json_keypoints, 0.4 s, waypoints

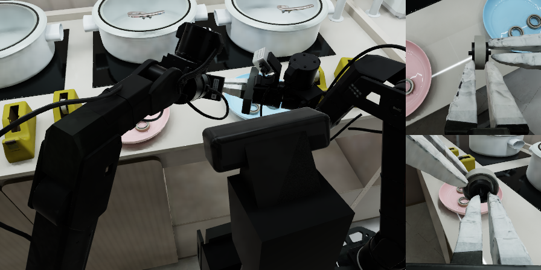R 397 -87 174, 52 85 0, 85 -52 0, 10. L 390 -52 190, 67 -41 -62, -52 -85 -1, 10. Camera -124 101 658, 61 -18 -77, -28 -96 0
{"right": {"points": [334.2, -189.3, 173.3, 384.0, -79.1, 173.6, 409.7, -94.8, 173.5]}, "left": {"points": [309.1, -3.3, 263.9, 381.9, -64.9, 189.6, 397.7, -39.0, 189.8]}}

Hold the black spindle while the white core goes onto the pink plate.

{"right": {"points": [338.2, -182.2, 173.3, 388.4, -72.2, 173.0, 413.5, -87.6, 172.8]}, "left": {"points": [309.1, -3.3, 263.9, 384.6, -60.5, 189.5, 395.0, -43.4, 189.6]}}
